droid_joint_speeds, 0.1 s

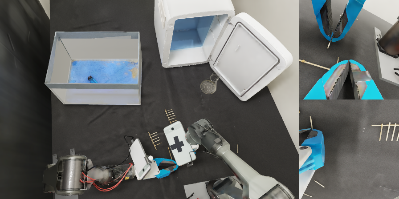R joints 18 78 -47 5 64 60, 154 -200 22, -3 3 -100, 93 36 -2, 1. L joints -11 114 -25 -8 -62 111, 82 -149 21, 23 -89 -39, -83 -39 40, 0. Camera 20 -30 968, 36 1 -93, 7 -100 1

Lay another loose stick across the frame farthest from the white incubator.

[0.13, 0.04, -0.01, 0.01, -0.02, 0.16, 1.00, 0.00, 0.01, 0.01, 0.00, -0.02, 0.00, 1.00]
